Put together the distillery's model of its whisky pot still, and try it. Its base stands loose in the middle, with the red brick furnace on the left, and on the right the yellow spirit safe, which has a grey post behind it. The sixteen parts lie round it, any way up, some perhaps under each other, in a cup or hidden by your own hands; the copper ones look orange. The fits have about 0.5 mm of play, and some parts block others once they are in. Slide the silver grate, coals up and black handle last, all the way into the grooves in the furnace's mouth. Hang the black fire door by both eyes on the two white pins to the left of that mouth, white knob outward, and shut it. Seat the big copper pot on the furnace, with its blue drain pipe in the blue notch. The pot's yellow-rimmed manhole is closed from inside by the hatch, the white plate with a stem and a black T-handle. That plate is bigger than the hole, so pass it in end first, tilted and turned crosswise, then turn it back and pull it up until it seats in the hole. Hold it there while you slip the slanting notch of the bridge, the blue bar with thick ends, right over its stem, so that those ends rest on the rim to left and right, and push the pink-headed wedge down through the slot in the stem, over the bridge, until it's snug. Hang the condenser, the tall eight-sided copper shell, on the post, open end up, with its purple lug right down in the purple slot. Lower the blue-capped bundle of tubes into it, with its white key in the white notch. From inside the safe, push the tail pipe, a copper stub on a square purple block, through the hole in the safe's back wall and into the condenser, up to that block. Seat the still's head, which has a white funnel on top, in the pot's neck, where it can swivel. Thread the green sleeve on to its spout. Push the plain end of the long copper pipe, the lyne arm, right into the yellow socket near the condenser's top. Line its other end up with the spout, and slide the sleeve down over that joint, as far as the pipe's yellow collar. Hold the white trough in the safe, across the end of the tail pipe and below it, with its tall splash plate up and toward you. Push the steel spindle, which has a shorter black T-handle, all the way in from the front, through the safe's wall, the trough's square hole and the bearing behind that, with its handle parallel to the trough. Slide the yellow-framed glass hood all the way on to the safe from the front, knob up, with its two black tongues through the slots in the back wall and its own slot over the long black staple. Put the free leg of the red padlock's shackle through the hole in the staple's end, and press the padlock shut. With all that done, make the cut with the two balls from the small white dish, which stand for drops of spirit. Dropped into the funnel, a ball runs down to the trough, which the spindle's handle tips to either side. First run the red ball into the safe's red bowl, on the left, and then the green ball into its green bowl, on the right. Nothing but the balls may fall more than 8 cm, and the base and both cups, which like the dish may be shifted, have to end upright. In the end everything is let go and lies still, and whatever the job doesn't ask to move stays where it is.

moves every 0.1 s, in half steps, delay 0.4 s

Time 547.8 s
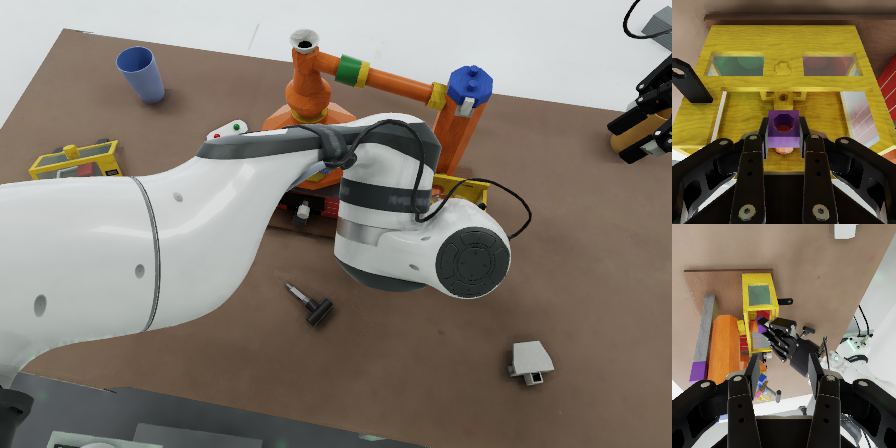C563 R586608331448585491488483402048e597561223 L544664342512578561402500519030e432573262

L499500506
L499500506
L499500506
L499500504
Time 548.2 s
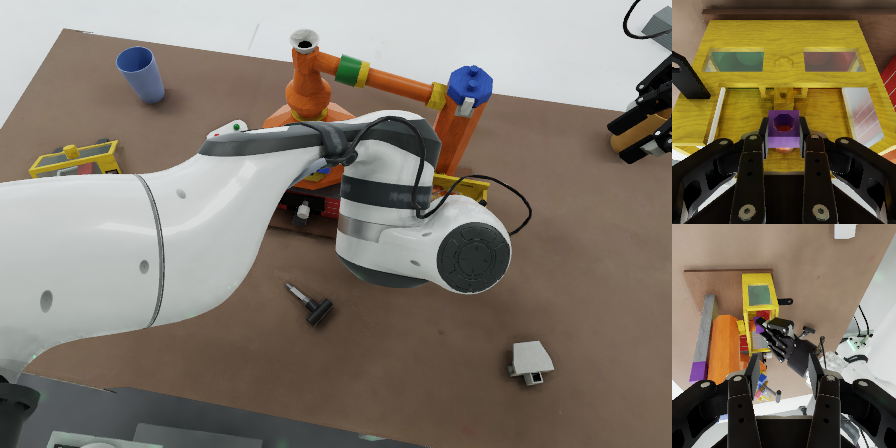C563 R586608331448585491488483402048e597561223 L545664343512578561402500519030e433574263

hold
hold
hold
hold
hold
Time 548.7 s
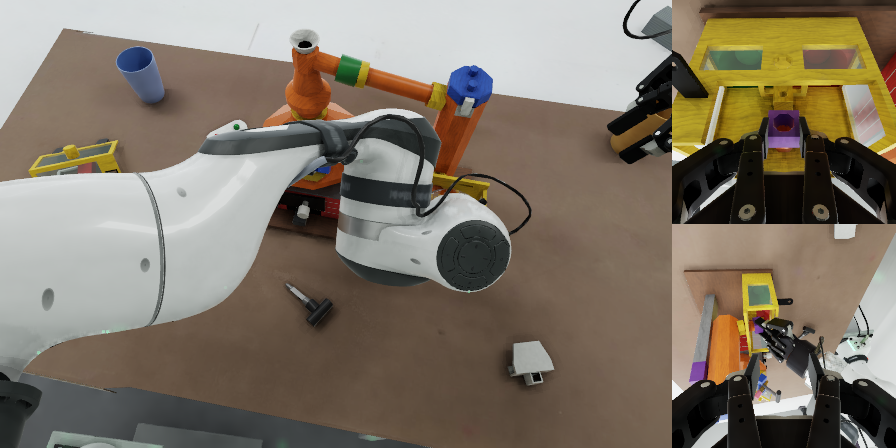C563 R586608331448585491488483402048e597561223 L545664344512578562402499520030e433574263

hold
L500500500
L500500502
L501500506
L501498508
L502498512
L503498514
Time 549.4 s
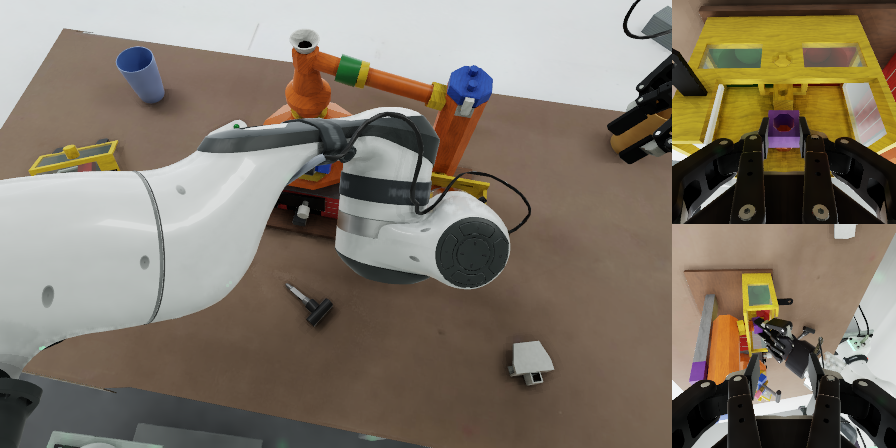C563 R586608331448585491488483402048e597561223 L545664344513578561402500521030e433574263

L503498514
L503498516
L503498516
L503498516
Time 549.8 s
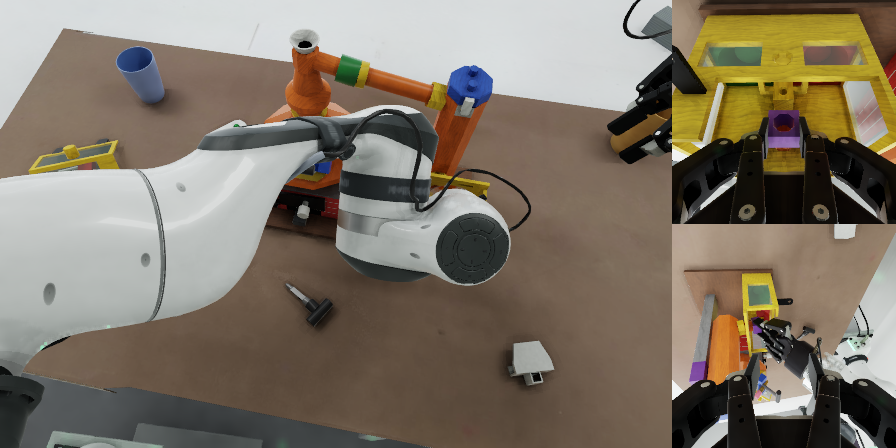C563 R586608331448585491488483402048e597561223 L545664344513578561402500521030e433574264

L503498516
L503498516
L503498516
L503498516
L503498516
L503498516
L500498510
L499498504
L498500498
hold
L498500498500500500514
L498500498500500500508
L498500498500500500508
hold
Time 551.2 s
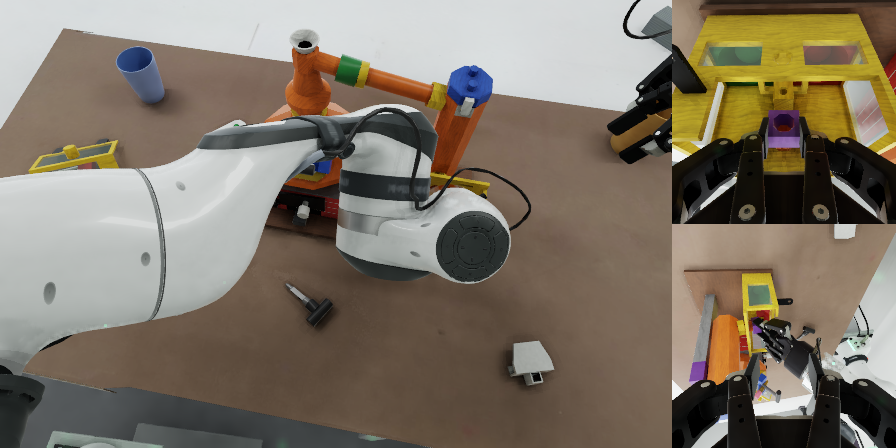C563 R586608331448585491488483402048e597561223 L545664345513579560402500521030e433574264

L501500494
L503500491
L503500491
L501500496
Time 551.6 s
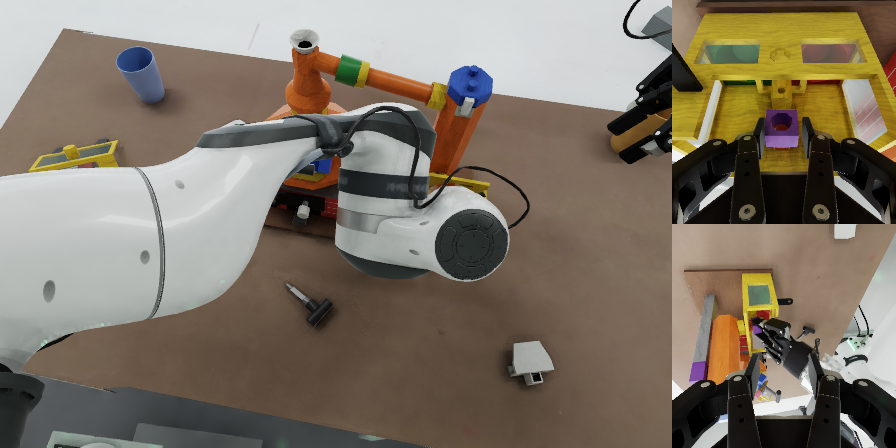C563 R586608331448585491488483402048e597561223 L544664345512579561402500520038e433574264

hold
hold
hold
L498500498500500500462
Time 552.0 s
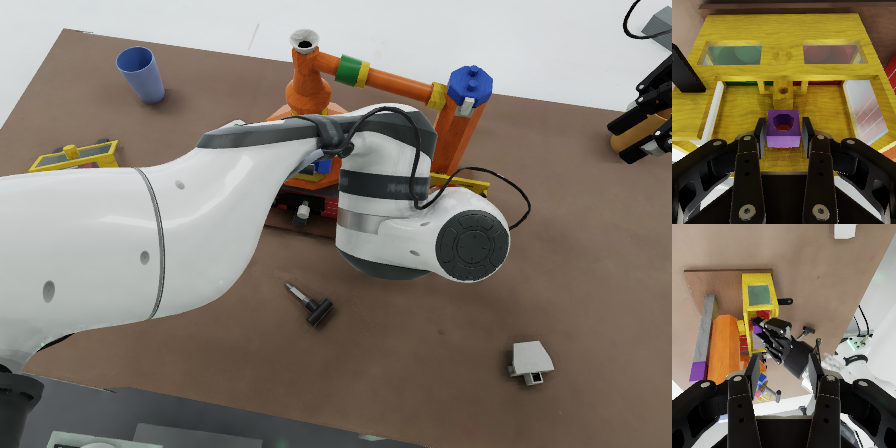C563 R586608331448585491488483402048e597561223 L545664345513579560402500521038e433574264

L498500498500500500462
L498500498500500500463
L498500498500500500470
L498500498500500500470
L498500498500500500470
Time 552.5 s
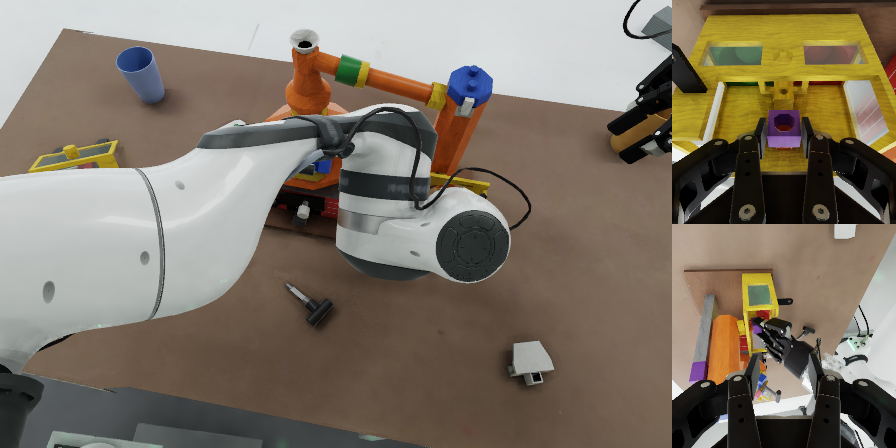C563 R586608331448585491488483402048e597561223 L545664344513579560402500521034e433574264

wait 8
L498498502
L499498508
L502498512
L503496516
L503498518496500501490
L503498518492500501490
L501498518498496500490
L501498518504492497490
L503496518510496498490
L503496518514500497490
